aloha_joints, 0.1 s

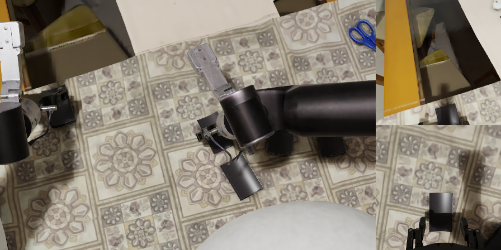R joints 84 35 -106 -102 143 22 -63, 409 -76 52, 26 5 -96, 21 -98 1, 59. L joints -74 55 91 -94 -110 33 36, 541 251 99, 56 -8 -82, -14 -99 0, 69. Camera 110 61 1080, 30 -7 -95, -23 -97 0
[-1.299, 0.962, 1.594, -1.642, -1.924, 0.572, 0.636, 0.99, 1.458, 0.611, -1.854, -1.786, 2.498, 0.385, -1.097, 0.85]

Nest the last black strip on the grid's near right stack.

[-1.299, 0.962, 1.594, -1.642, -1.924, 0.572, 0.636, 0.99, 1.455, 0.600, -1.852, -1.766, 2.500, 0.394, -1.088, 0.87]
